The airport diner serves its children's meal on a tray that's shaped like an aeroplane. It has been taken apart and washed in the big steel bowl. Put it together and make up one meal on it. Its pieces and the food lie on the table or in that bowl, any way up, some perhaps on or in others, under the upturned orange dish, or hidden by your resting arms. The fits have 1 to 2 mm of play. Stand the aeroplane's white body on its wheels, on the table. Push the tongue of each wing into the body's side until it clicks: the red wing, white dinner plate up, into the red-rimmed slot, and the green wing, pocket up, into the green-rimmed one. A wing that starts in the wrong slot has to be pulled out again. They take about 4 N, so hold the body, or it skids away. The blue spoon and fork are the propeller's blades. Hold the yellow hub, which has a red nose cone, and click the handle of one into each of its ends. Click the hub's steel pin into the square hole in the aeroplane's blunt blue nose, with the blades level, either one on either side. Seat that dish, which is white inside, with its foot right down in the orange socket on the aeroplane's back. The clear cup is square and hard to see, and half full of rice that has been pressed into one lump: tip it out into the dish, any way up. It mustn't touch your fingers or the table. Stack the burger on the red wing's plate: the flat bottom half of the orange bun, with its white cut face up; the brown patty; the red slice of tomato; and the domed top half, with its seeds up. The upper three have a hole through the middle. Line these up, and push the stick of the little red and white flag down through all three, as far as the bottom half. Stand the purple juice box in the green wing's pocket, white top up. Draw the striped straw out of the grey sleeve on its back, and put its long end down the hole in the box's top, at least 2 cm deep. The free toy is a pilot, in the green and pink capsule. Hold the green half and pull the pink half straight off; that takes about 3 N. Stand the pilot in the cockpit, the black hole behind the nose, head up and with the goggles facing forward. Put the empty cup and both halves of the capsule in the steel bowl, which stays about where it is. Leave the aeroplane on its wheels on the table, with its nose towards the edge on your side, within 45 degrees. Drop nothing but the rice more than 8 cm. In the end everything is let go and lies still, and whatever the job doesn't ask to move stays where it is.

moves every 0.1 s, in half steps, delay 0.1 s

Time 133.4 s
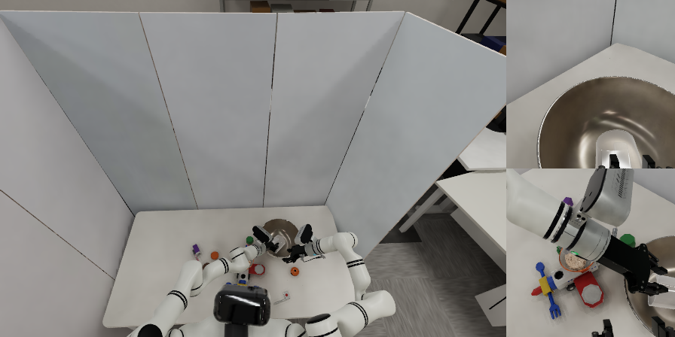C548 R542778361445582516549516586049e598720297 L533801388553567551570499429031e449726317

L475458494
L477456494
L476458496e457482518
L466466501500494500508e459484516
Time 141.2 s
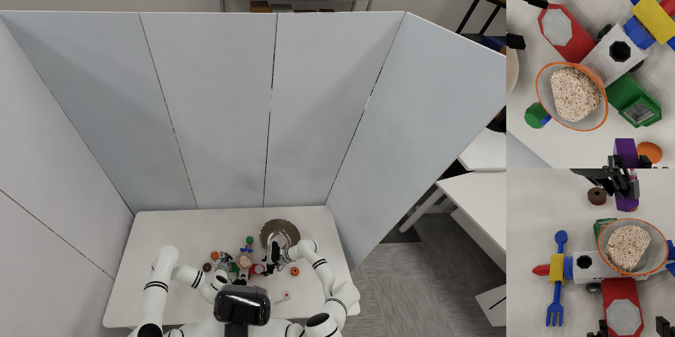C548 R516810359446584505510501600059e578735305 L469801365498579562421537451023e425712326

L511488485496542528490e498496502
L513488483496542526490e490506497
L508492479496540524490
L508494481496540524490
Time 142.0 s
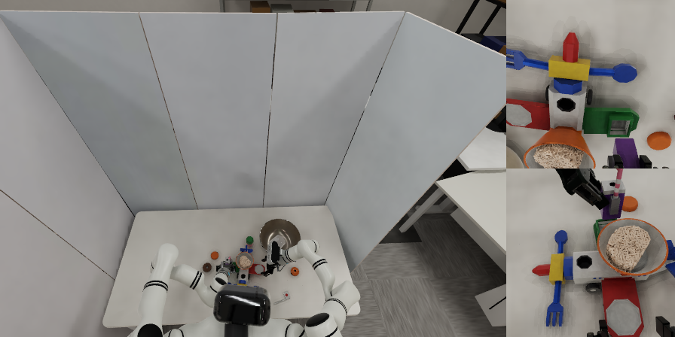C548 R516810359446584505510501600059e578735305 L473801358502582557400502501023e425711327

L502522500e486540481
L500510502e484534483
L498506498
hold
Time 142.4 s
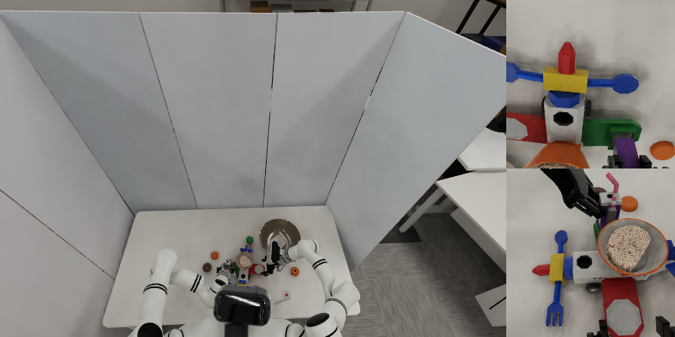C548 R516810359446584505510501600059e578735305 L473805357503582557400501502023e423717324

L500498504
L500496504
L500496502
hold
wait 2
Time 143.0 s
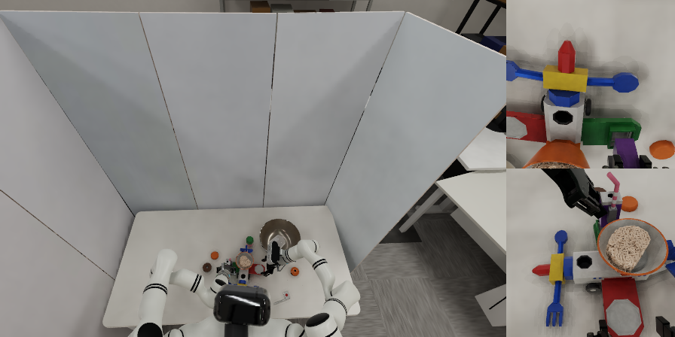C548 R516810359446584505510501600059e578735305 L473804358502582557400501502023e423717324

R486518499
R474536500
R470538499
R472532502
R480524502
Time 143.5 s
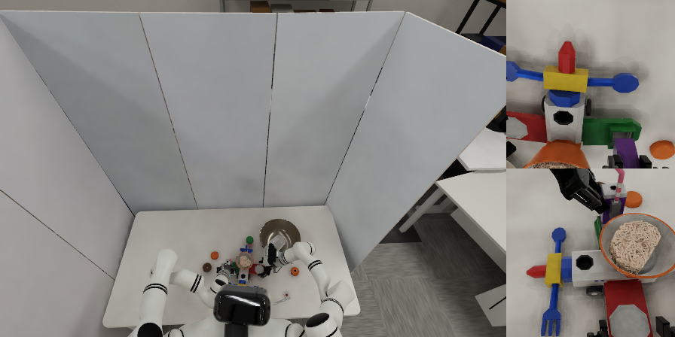C548 R512816359446584505510501599059e574737306 L473804358502582557400501502023e423717324

R484516501
R492508501
R496504500
R498502500500500500474
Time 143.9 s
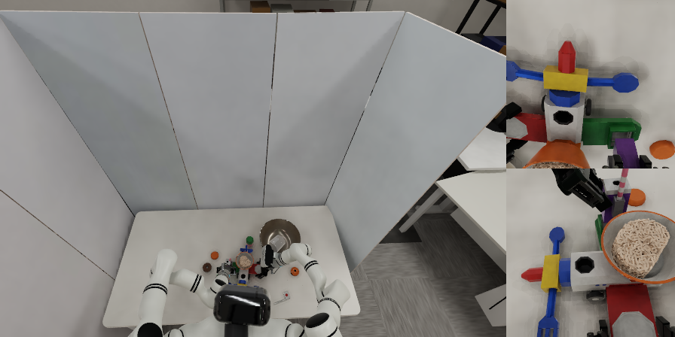C548 R509820359446584505510501599059e572738307 L473804358502582557400501502023e423717324

R498500500500500500474
R498498500500500500483
R498498500500500500484
R500498500500500500484
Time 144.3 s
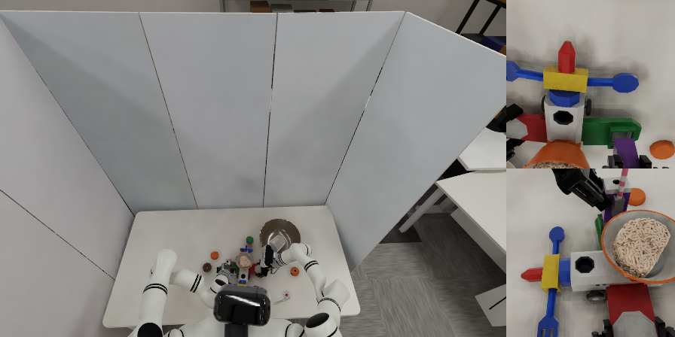C548 R509820359446584505510501599050e572738307 L473804358502582557400501502023e423717324

R500498500500500500484
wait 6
L500508500500500498490
L500514500501498494490
L496512498e482526483
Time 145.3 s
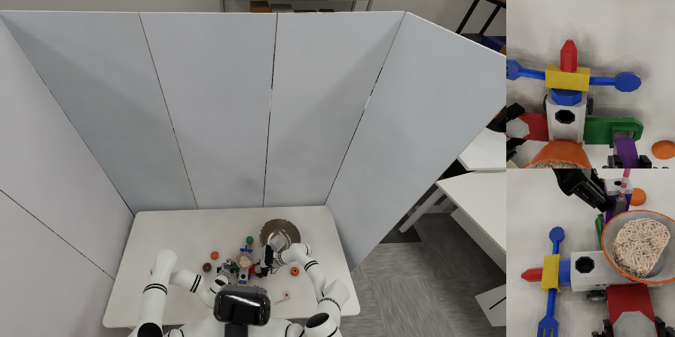C548 R509820359446584505510501599050e572738307 L473805358504582558400503502023e423718324

L496512498e486528483
L500516498
L500514498
L502512496
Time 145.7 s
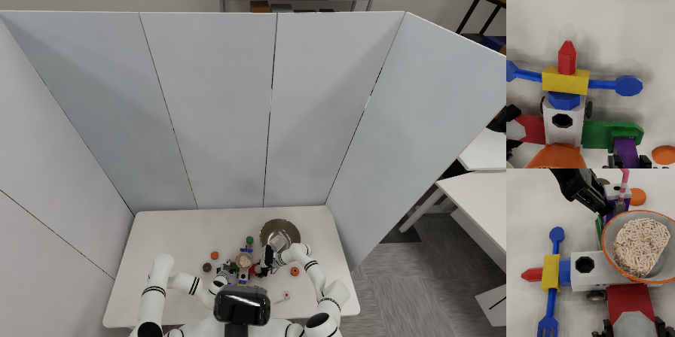C548 R509820359446584505510501599050e572738307 L473807358504581558400504501023e421721321

L500516496
L500514498e495520486
L500508498e495518486
L500504496
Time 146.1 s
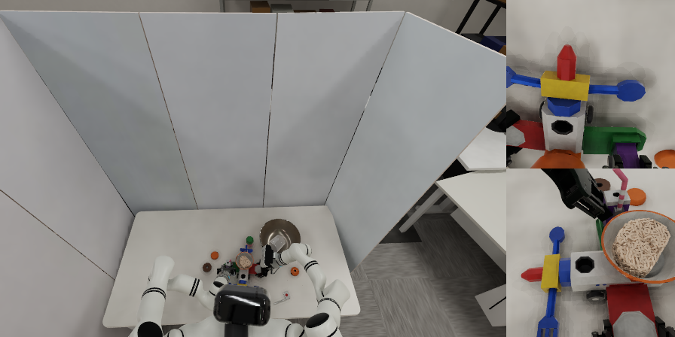C548 R509820359446584505510501599050e572738307 L473809358504581558400504502023e421723320

L500502498
hold
hold
L502502500500502502490
L502502502500506504490
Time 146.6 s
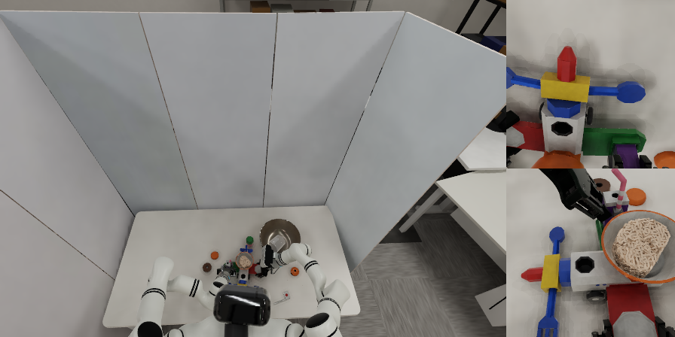C548 R509820359446584505510501599050e572738307 L473809358504582558400504501023e420724319

L504502504500508504490
L504502504500508504490
L506500503500508504490
L506500503500508504490e497506494
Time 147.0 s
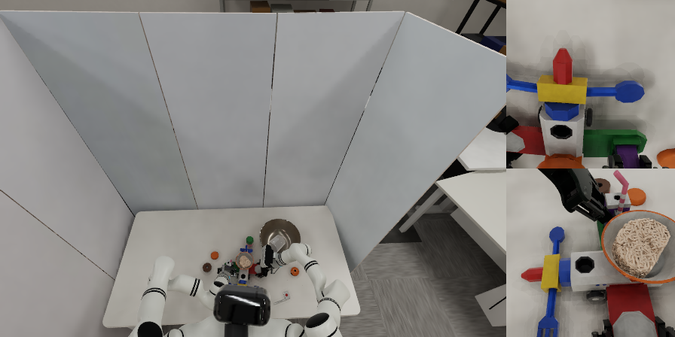C548 R509820359446584505510501599050e572738307 L474809358504581558400501506023e421724320

L506500501e495508492
hold
hold
hold
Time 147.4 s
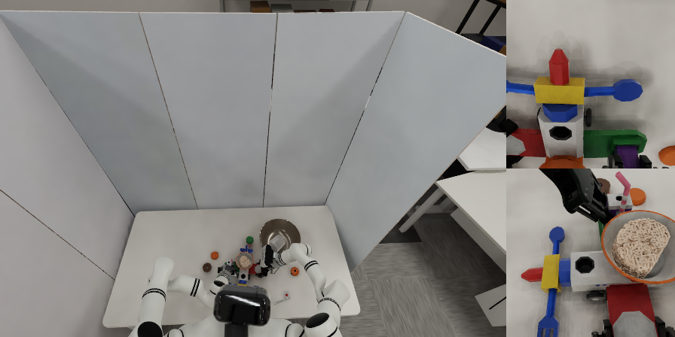C548 R509820359446584505510501599050e572738307 L474809359504581558400499509023e421725319

hold
L502500500500500498514
L502500500500500498511
L502500500500500500508
hold
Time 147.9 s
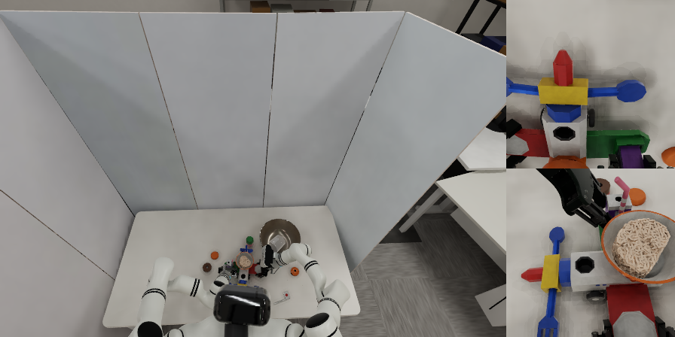C548 R509820359446584505510501599050e572738307 L475809358506581558400500509033e421725319

hold
hold
hold
L497490494
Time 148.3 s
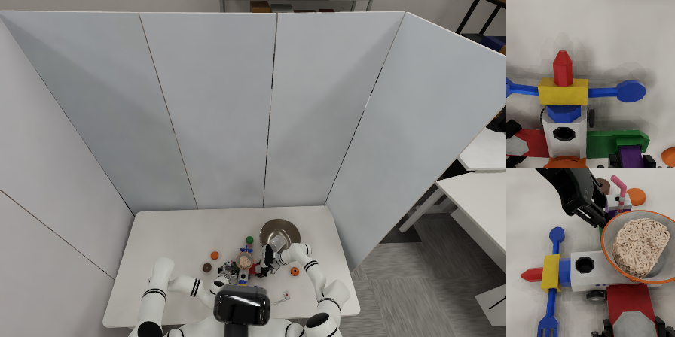C548 R509820359446584505510501599050e572738307 L475810358505581558400500509033e421725319

L497478486
L498470478
L496464476
L484458479491506493488
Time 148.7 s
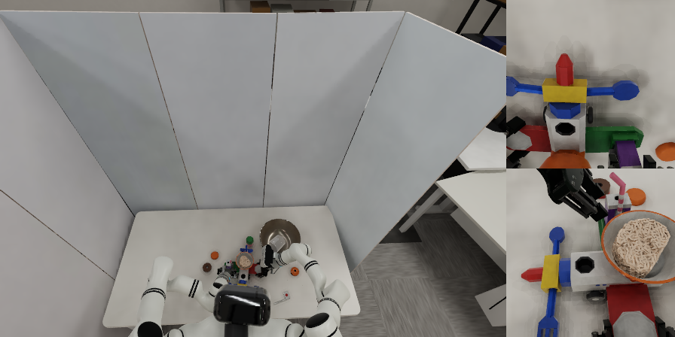C548 R509820359446584505510501599050e572738307 L474805355505581558400500509033e419723320

L472452482485510487488
L460444505475504486492e408430500
L469442517465502485500e418412499
L503460532476492500500
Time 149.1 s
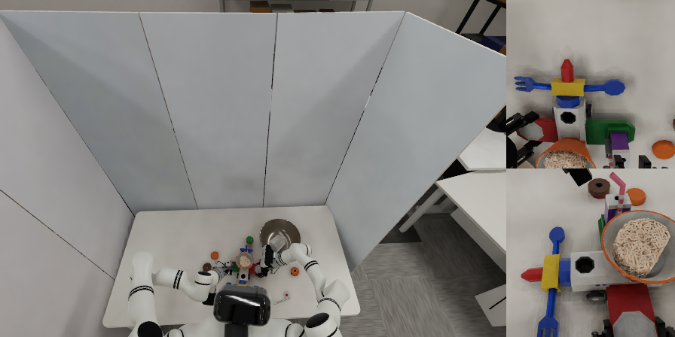C548 R509820359446584505510501599050e572738307 L471795353516589544402511514022e409713321

L533482537487486517500
L558492517491494515500
L545498508495498510500
L520502502497500506500
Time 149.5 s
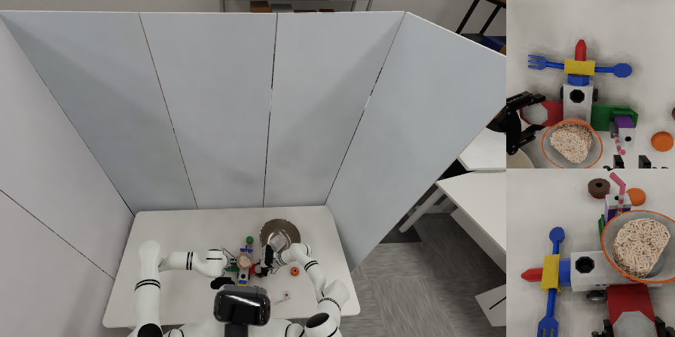C548 R509820359446584505510501599050e572738307 L475791359506593536400504505022e417705327

L510500499
hold
hold
hold
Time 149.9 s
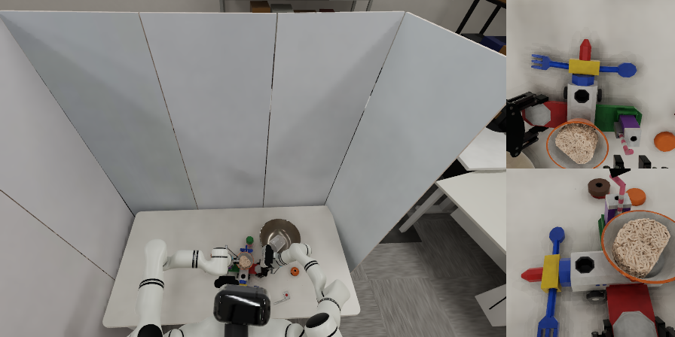C548 R509820359446584505510501599050e572738307 L477791359504594535400503505022e421705328

L499520506502498498500
L497538514502494496500
L497546512
L501540510
L503530506
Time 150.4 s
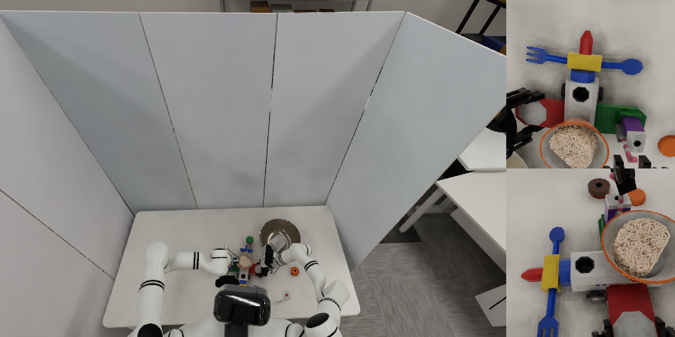C548 R509820359446584505510501599050e572738307 L477796362505593536400504503022e421708327

L500520504
L500512502500500500492
L500508500500500500492
L500506500500500500481
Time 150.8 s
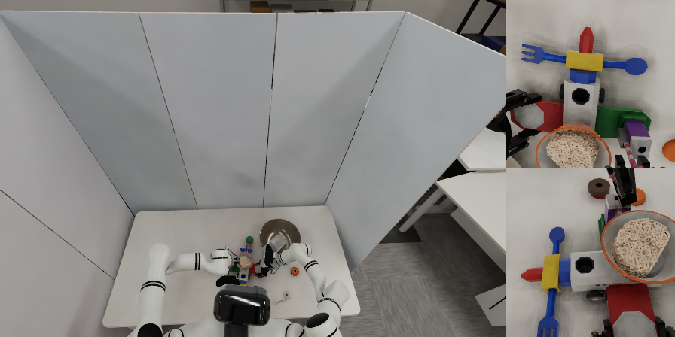C548 R509820359446584505510501599050e572738307 L477800363505593536400505503017e422711326

L498504500498500500485
L498502498498500500495
hold
hold
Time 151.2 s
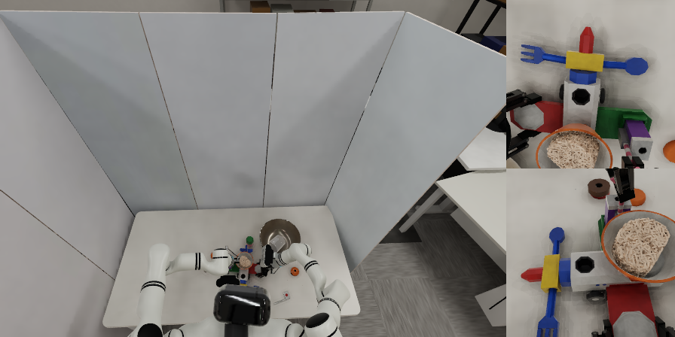C548 R509819359446584505510501599050e572738307 L477801363505593535400505503005e422711326

hold
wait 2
L498488500
L498476500
L500466504
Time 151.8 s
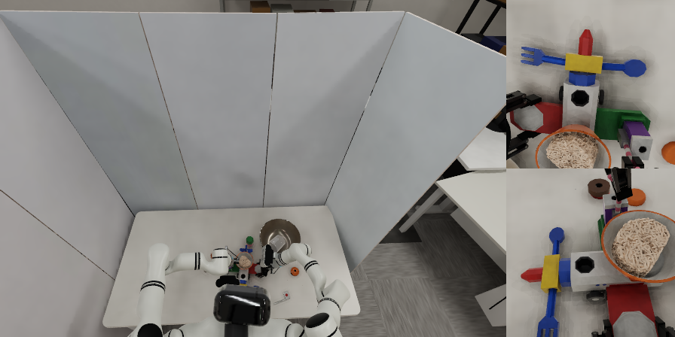C548 R509819359446584505510501599050e572738307 L477800363505594535400505502005e422710327

L500466504
L500466504
L498466504
L492478505
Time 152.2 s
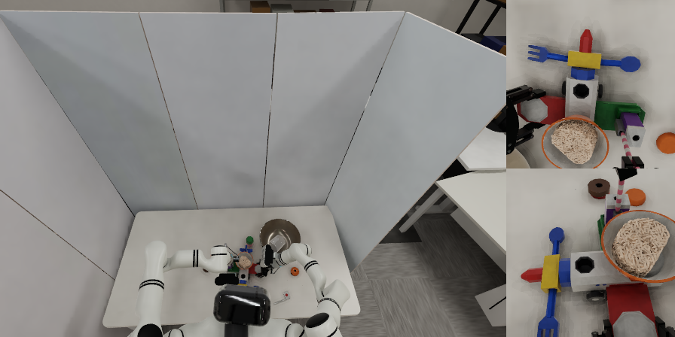C548 R509819359446584505510501599050e572738307 L477794363505594534400505502005e421707328

L489490507
L486498505
L488498505500502498496
L488498503
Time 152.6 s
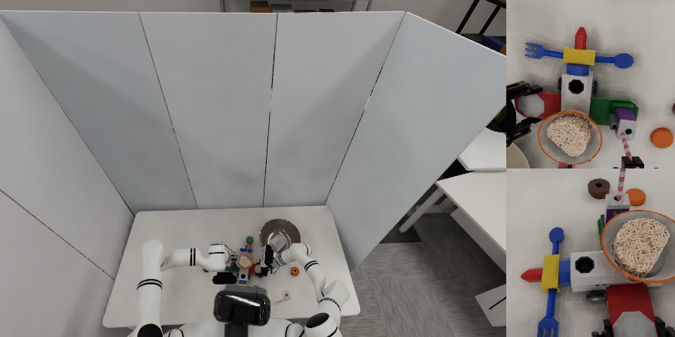C548 R509819359446584505510501599050e572738307 L474792363505594535400504503005e419705328

L488498505
L494498505
hold
hold
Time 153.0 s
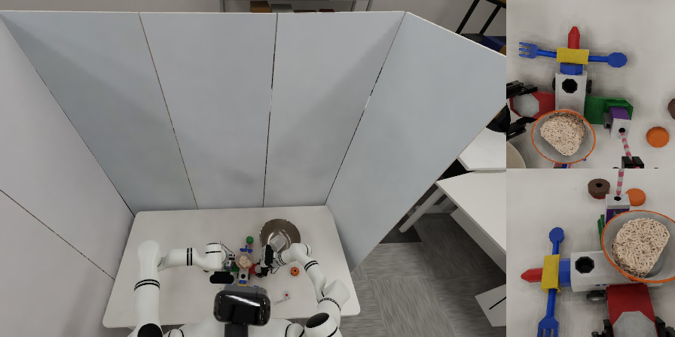C548 R509819359446584505510501599050e572738307 L472792364506594535400505503005e416705327

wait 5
L500506500498500502496
L500510500
L500514500
L500520498
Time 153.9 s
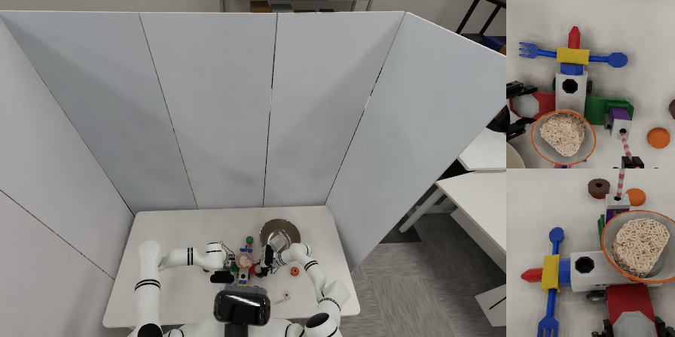C548 R509819359446584505510501599050e572738307 L473793364506594534400505503005e417705327

L498522498
L500522498
L500520500
L500522500
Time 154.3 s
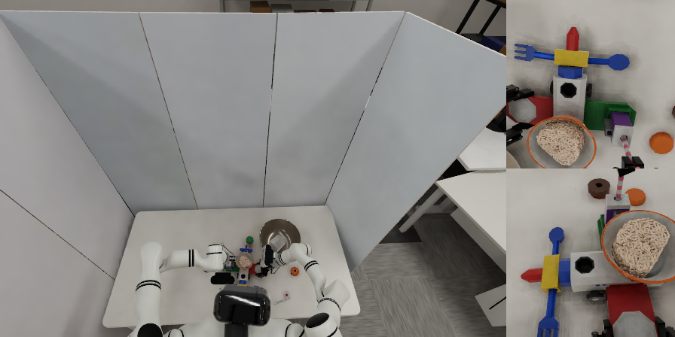C548 R509820359446584505510501599050e572738307 L473796364505594534400505504005e417707327

L500520500
L500518498
L500514498
L500514500
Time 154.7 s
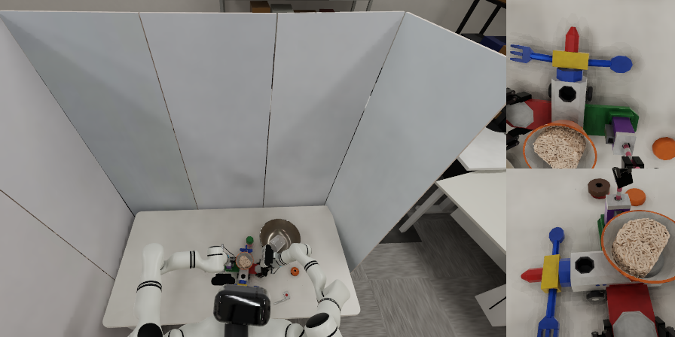C548 R509820359446584505510501599050e572738307 L473800364506594534400505504005e418709326

L500514500
L500514498
L500510498
L498506500
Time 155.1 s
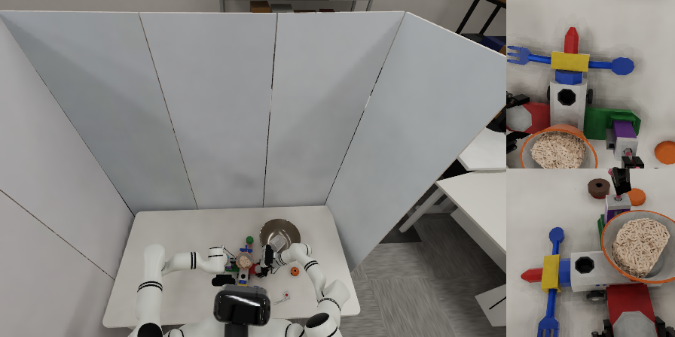C548 R509820359446584505510501599050e572738307 L473802364505594534400505504005e418711326

hold
hold
hold
R500500500500500500514 L498502500500500502514
R500500500500500500511 L500502500500500502514
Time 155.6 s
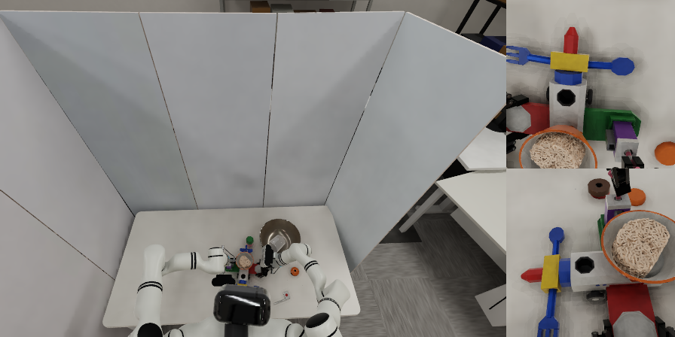C548 R509820359446584505510501599050e572738307 L473802364505594534400504503006e418711326

R500500500500500500509 L500500500500500500511
hold
hold
hold
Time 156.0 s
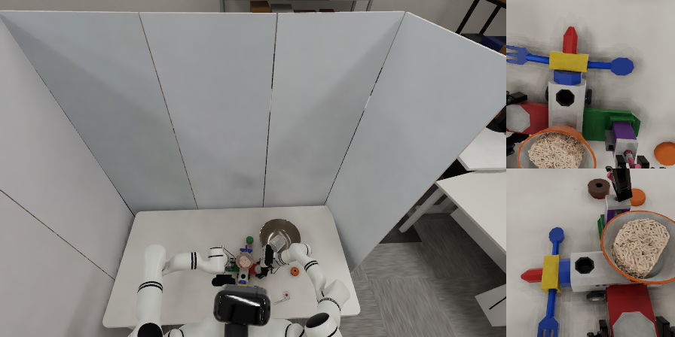C548 R509819359446584505510501599059e572738307 L473802364505594534400504503018e418711326

hold
R506490499 L499486494
R514478499 L499474490
R526468498 L497460490
R532462497 L497454488
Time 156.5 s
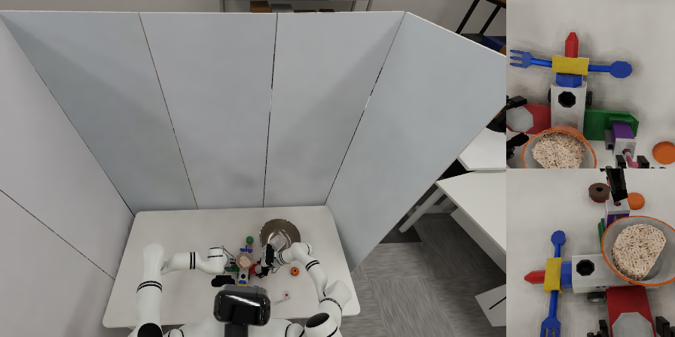C548 R510816359446584505510501600059e574737306 L473799362505594533400504503018e418709326

R532460499 L495458492
R530458499 L495464494
R522430498 L481502530502490500539
R518402498 L467538563502484498539
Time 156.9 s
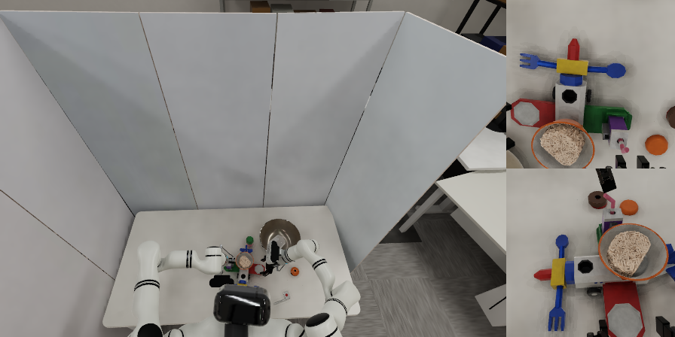C548 R515806358446584505510501599059e580734305 L472792361505594534400505502024e416706327

R537400505498510500500 L443566565500480502526
R559408507494522501500 L436576554498480502508
R589444508486536503500 L439568535496486504500
R605474509484544505500 L444556523498488504500
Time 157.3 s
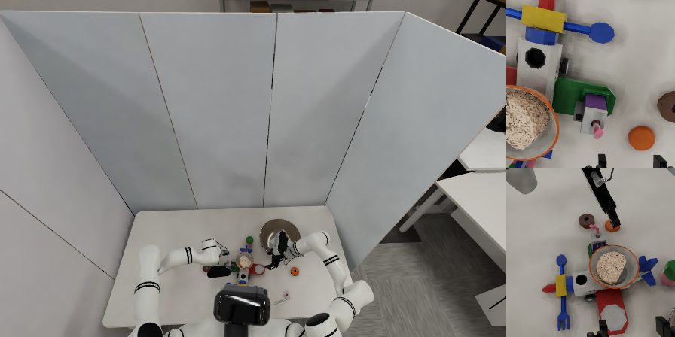C548 R522787359445583508522505597059e588728305 L461805374499594534401503490056e415711325

R595480504484538503500e531492465 L463540511498492502500e499528486
R570466502488528503500e522488478 L472530504498496504500e499524490
R544468500492518503500 L488516501
R532476499494512501500 L496506500
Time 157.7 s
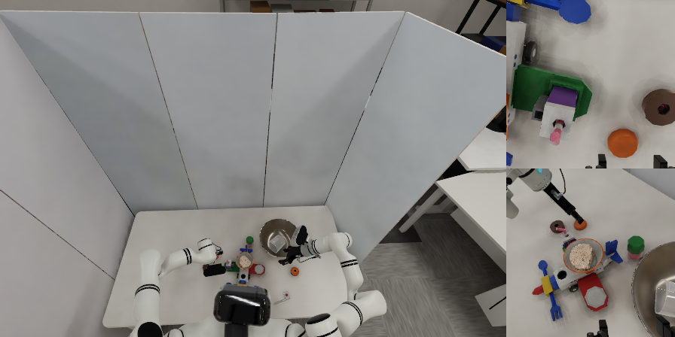C548 R537781361444582514544515589059e594725299 L453812376495594534401501485056e415715323

R516488499496506500500
R508496499
hold
hold
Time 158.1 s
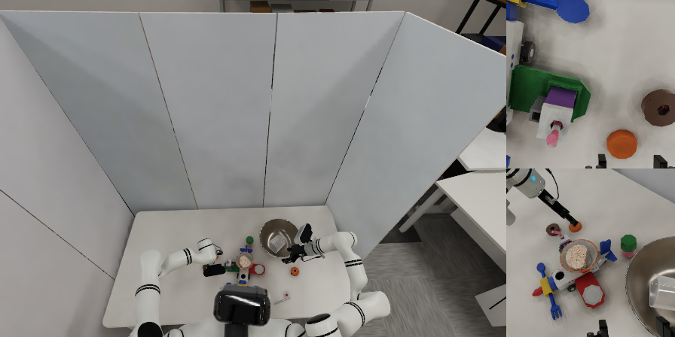C548 R541778361444582515548517586059e596723298 L453812376495594533401500485056e415716322

hold
L501520506
L501538514
L503544512
L505540510
L503530506
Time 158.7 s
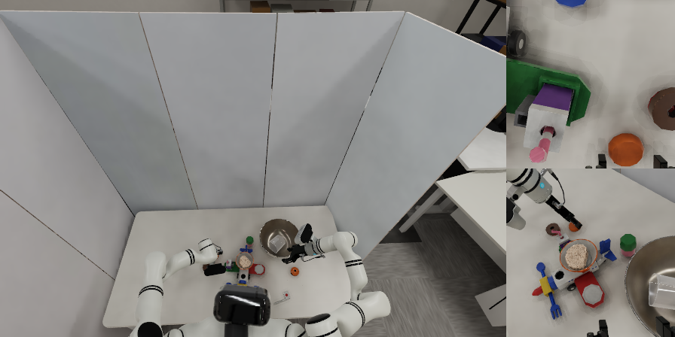C548 R541778361444582515548517586059e596723298 L452818379495594534401500485056e418719322

L502520502
L502510500
L502506500
L500502500500500498469
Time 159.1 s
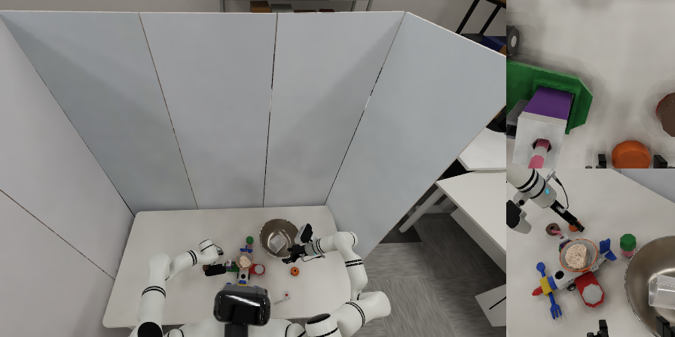C548 R541778361445582515548517586059e596723298 L453823380495594534401500485056e421721321

L500500500500500498469
L500500500500498500479
L500500500500498500485
L500500500500500500485
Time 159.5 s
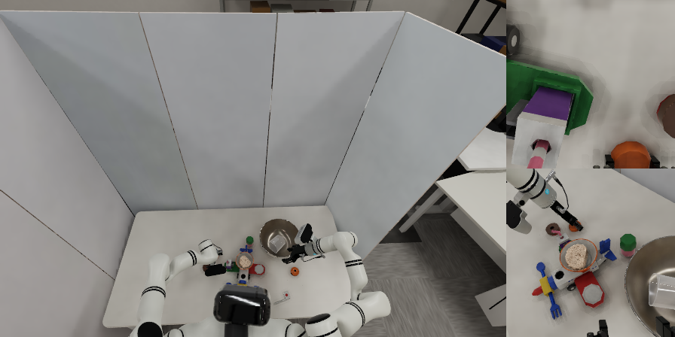C548 R541778361445582515548517586059e596724298 L453823380495594533401501484041e420721321

L500500500500500500485
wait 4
R477498490501500514500 L500486500
R454496480503500530500 L500472500
R431498466502500544500 L502454496499500494490
R418496463503500552500 L503444492499500488490
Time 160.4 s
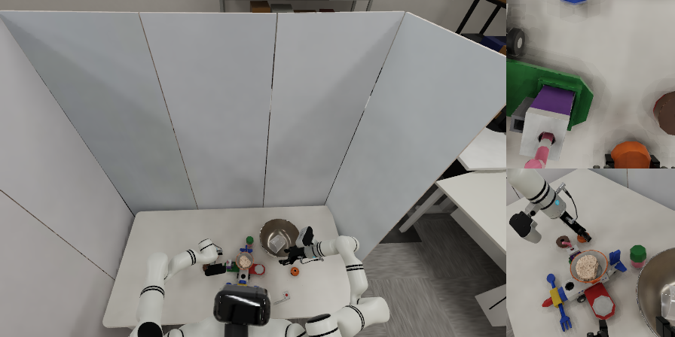C548 R536777358434573516545522587059e594728294 L453819379496594533401502485041e417719321

R412494460503500556500 L504442472495500470490
R410492462501500556500 L506440453492500455490
R412492462501500556500 L503442447490496451490
R412490460501500558500 L504444451488494451490
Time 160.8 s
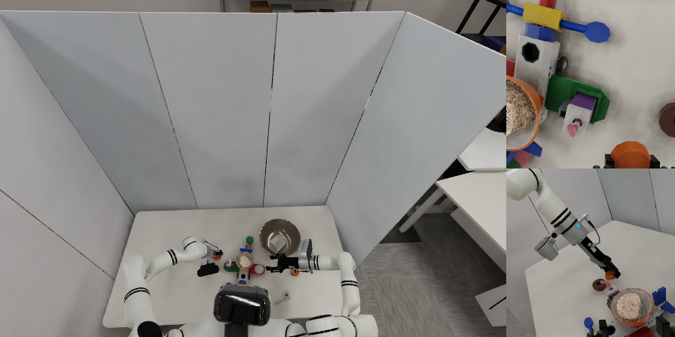C548 R519775351411542517533534588059e586739285 L458807372521594528404526486041e401715316

R423492465500500550500e431544486 L518446450486492451490
R435492472500500542500 L524446452485488449490
R450492480499500530500 L536448451485490449490e464534431
R465492487498500520500 L538452452483488449490e480546433
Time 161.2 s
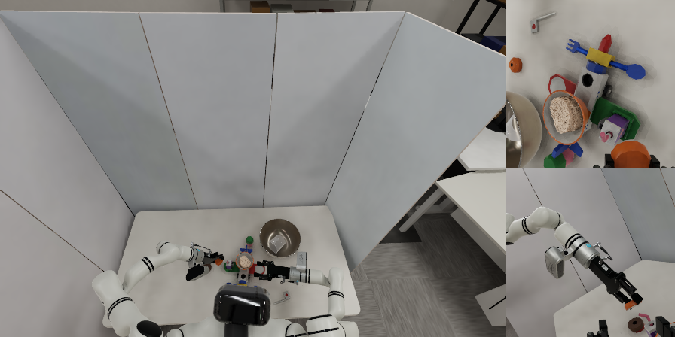C548 R507775344402514517521540589059e575747282 L462796363549584522418554480041e388715305

R481494494501498510500 L550458451481490447490
R492498499 L552460457481492447490
R496498500 L557462465483494447490
L563462466485496445490
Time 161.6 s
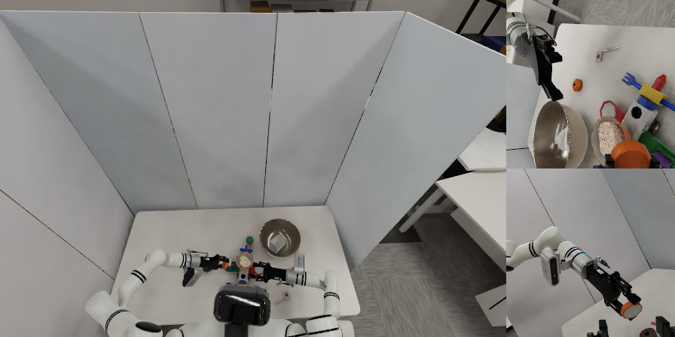C548 R502774343402505517517542589059e571748283 L473785354578559518448579467041e387726292

L565464468487498445490
L566466472489498447490
Re512496497 L558470479490500453490
Re514496497 L553474481493502461490
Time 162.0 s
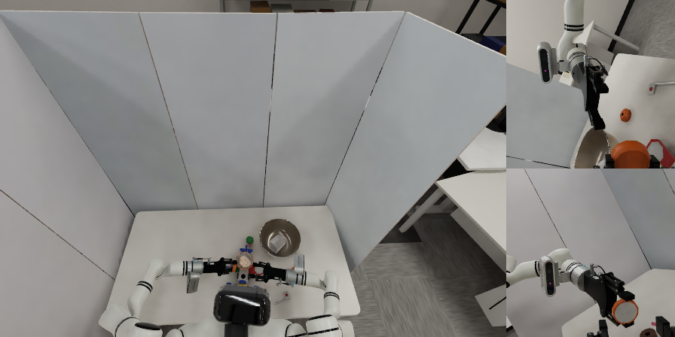C548 R502774342401505516517542589059e571748283 L484779348595528516480590460041e396738287

R506500503 L539478489496502472490
L529484491496502480490
L516490497499500490490
L508494497
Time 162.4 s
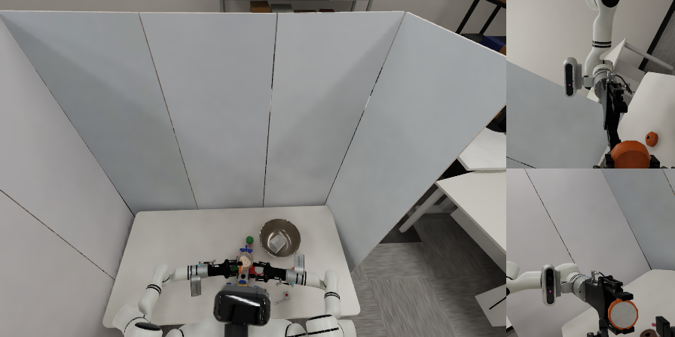C548 R502773343401505517517542589059e573747283 L491775346598511515496590457041e403742288

hold
hold
hold
hold
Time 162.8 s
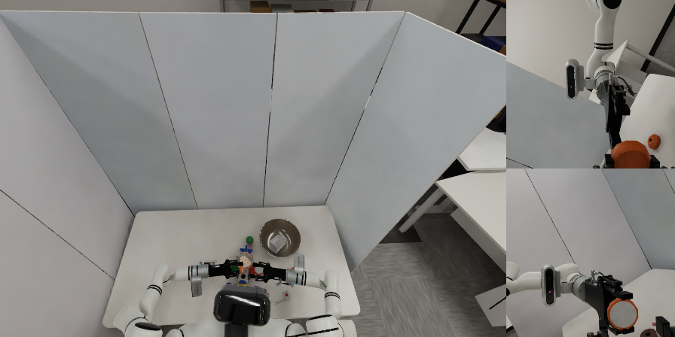C548 R502773343401505516517542589059e573747283 L491775346598511515497590458041e404743287

R474502504
R450504506502500502500
R444504505
R450502504
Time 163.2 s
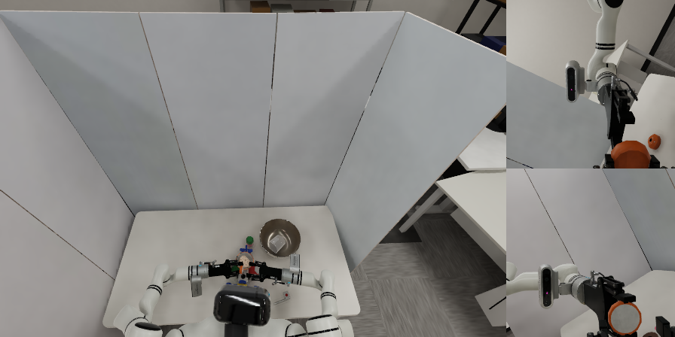C548 R497774344402504517517541589059e570748283 L491775346598510515497591458041e404743287

R462500503
R474500502
R486500501
R492500501e512496505
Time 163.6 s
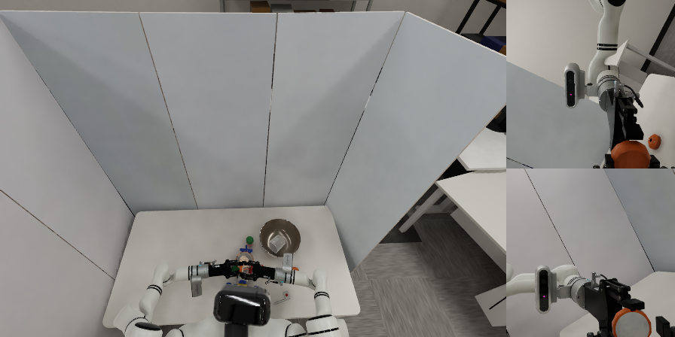C548 R490774345402504517517541590059e567749283 L491775346598510515497591458041e404743287

R496500500498498500466e512496505
R505500506500500500466
R500500500500500500477
R500500498500500500484
